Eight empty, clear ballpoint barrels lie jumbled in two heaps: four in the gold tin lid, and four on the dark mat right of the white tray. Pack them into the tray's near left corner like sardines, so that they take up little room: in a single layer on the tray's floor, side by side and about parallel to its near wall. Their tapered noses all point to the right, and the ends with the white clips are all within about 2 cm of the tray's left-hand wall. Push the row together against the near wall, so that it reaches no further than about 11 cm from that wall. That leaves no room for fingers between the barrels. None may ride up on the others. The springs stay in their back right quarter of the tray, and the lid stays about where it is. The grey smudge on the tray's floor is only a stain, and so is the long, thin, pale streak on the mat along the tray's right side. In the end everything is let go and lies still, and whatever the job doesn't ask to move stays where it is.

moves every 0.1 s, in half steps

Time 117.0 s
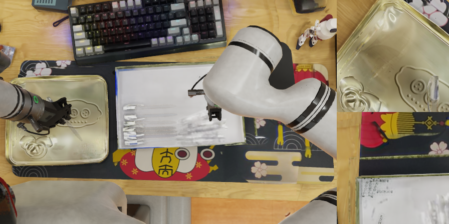C584 R519663272499600500505500400018e561579240 L433666265505600495576500565008e377579274

R578492497 L510502503500476498492
R546496497 L506502500500486500492
R546496497 L508500501500488500492
R558492498 L510500503500480500492
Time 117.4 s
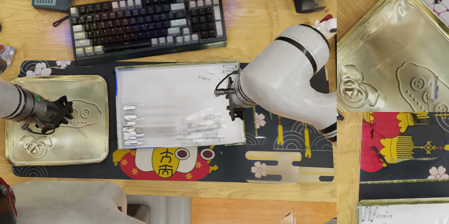C584 R530662272499600500505500400018e565574233 L434666265506600496566500575008e377580274

R578492497 L510500505500476498492e502516496
R544496497 L506500502500486498492e500514496
R540496497 L504502500498488500492
R544494499 L506500500498484500492
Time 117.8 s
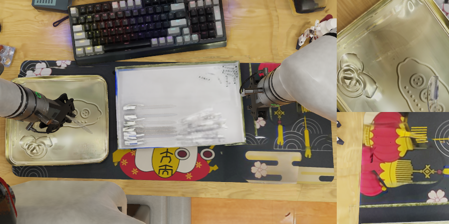C584 R539661272499600500505500400018e567571227 L435666265507600496558499582008e377582274

R554494497 L506500502498484500492
R538494498 L506500502500488500492
R530496498e503502486 L504502500500488500492
R516498499e501506492
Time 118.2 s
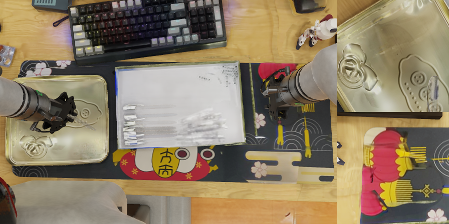C584 R549660272500600500504500400018e568569223 L436666266507600496549500587008e378582274

R514500497 L502500500500496500492
R514498499
R516498499 L504500500500496500492
R514498499 L504500502500494500492
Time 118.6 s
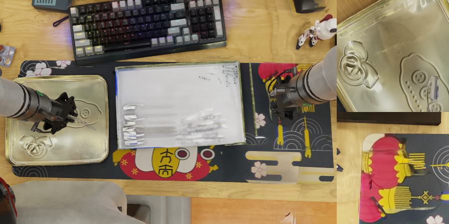C584 R552660271500600500504500400018e568569222 L437666265507600496546500589008e378583273

R514498501
R514496501 L502500502500496500492
R510496501
R504498500
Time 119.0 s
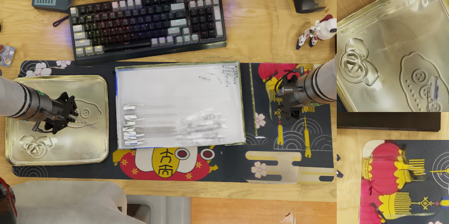C584 R555660271500600500504500400018e568568222 L437666266508600496545500590008e378583273

hold
hold
hold
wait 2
L518500505500492500492
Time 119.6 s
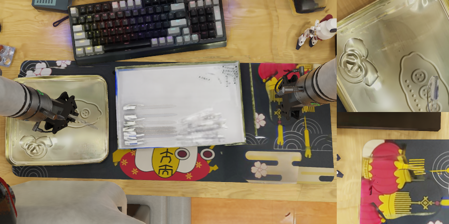C584 R554659271500600500504500400018e568568221 L438666266507600497543500590008e379583274

L533500510500486500492
L555500514500484498492
L567500516500480500492
L569500514500480500492
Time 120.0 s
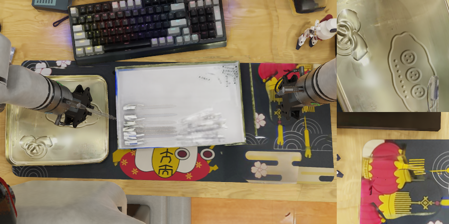C584 R554659271500600500504500400018e568568221 L446666269508600498531500595008e387584275

L569500512500480500492
L571500515500478500492
L573500515500480498492
L573500513500480498492
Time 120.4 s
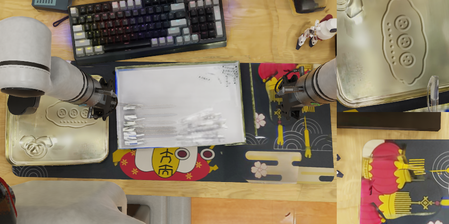C584 R554659271500600500504500400018e568568221 L462666274508600499513500599008e402583274

L573500515500478500492
L571500513498480500492
L569504510500484500492
L571508511500488500492
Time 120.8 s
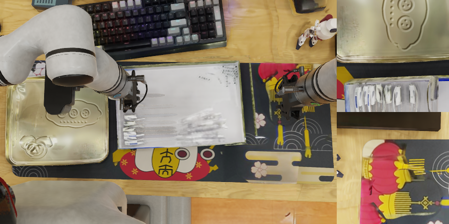C584 R554659271500600500504500400018e568568221 L476667278508600500498500600008e416581271

L548506503
L524526496
L512546499500500500492e517504489
L508552497e513508491
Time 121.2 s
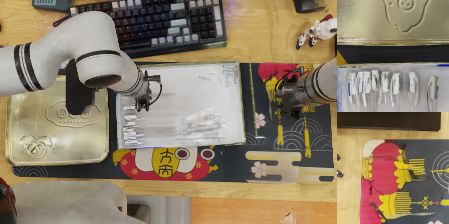C584 R554659271500600500504500400018e568568221 L481673279508600501496500600008e423582267

L506546494
L501534488
L499520482
L503508482
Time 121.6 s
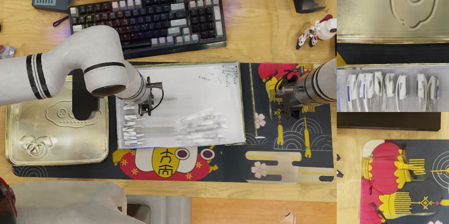C584 R554659271500600500504500400018e568568221 L481679276508600500496500600008e423584266

L501504484e498488506
L501500492e497486508
L502498494
L502498498500500500514
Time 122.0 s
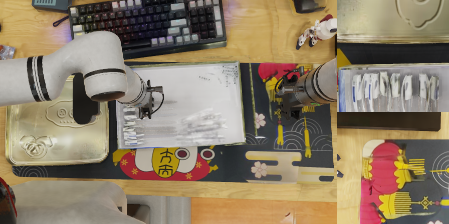C584 R554659271500600500504500400018e568568221 L481679275508600501497500600009e423583266

L500498500500500500510
L500498500500500500508
L500498500
L500478500e497472512
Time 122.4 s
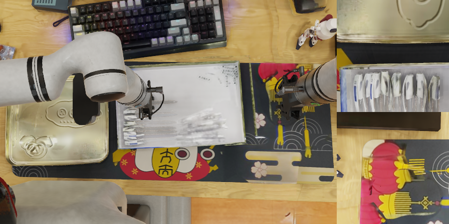C584 R554659271500600500504500400018e568568221 L481678274508600500497500600017e424582266

L500460500e495460518
L497468516500500502500
L489488523500500506500
L489496519499498508500
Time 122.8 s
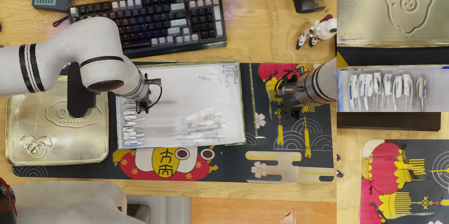C584 R554659271500600500504500400018e568568221 L480674278506600501497500600017e424577268

L494498508500500506500
L494500508500500506500
L493500510
L496498508500500504500
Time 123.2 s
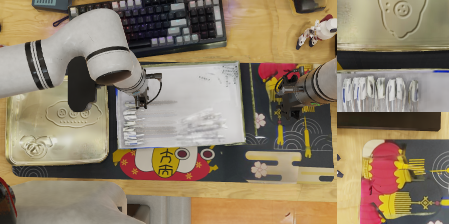C584 R554659271500600500504500400018e568568221 L478674281502600501496499600017e427577266

L494498508500500506500e521486489
L498500504498458504509e514488493
L504498498498414500509
L502500494500400498514
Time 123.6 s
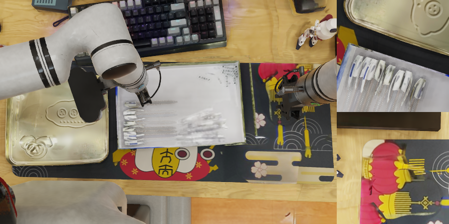C584 R554659271500600500504500400018e568568221 L477674281500600500455500589026e430575265

L502500496500400500509
L500500504500400500514
L500500500500398500510
L500500496500402500514
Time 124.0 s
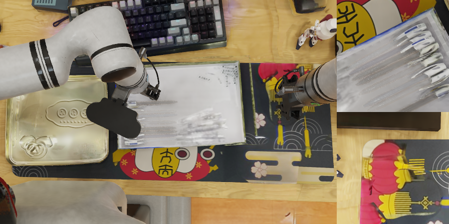C584 R554659271500600500504500400018e568568221 L477674281500600500406500533043e429575265

L500498500500402500509
L500498500500444500506
L500498500500488500500
hold
